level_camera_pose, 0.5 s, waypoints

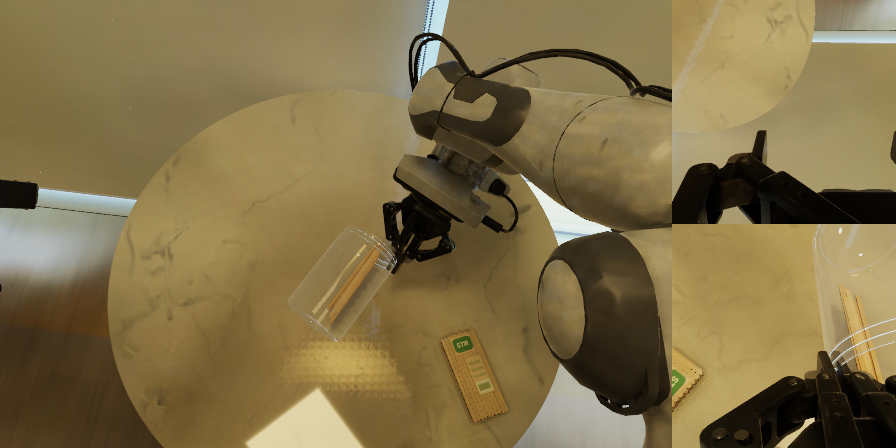R 94 872 369, -45 69 -56, -78 -1 62, 5. L -376 569 329, 6 89 46, -99 0 12, 88. Camera 969, 0 89 45, 100 0 0
R524718342455569444422499562005 L406642332506589546401500512088

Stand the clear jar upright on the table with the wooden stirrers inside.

R527700343489599487421500561000
